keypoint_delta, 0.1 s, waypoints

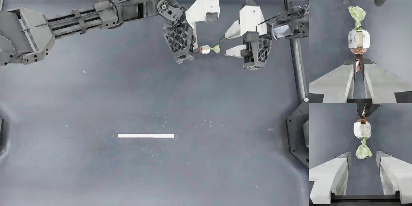R 197 743 372, -67 73 10, -2 -15 99, 30. L 118 765 376, 53 84 -13, 0 -15 -99, 6. Camera 810, 2 96 28, 100 -2 0

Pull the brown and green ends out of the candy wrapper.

R508491501499498505500500496 L504523502491505506491504497
